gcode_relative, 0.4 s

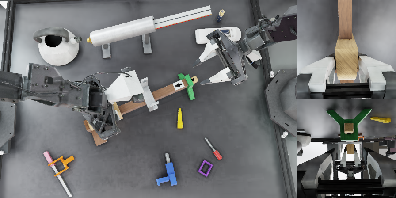R 87 -168 88, -27 80 -54, -94 -33 -1, 49. L -5 92 77, 5 -12 -99, -94 -33 0, 30. Camera -164 -5 782, 26 -2 -97, -7 -100 0

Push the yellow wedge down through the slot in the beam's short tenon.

T1 G91 G1 X0.0 Y0.0 Z0.0 A0.0 B0.0 C0.0 S49.5
T2 G91 G1 X0.3 Y-0.2 Z0.0 A-0.1 B0.1 C-0.2 S52.1
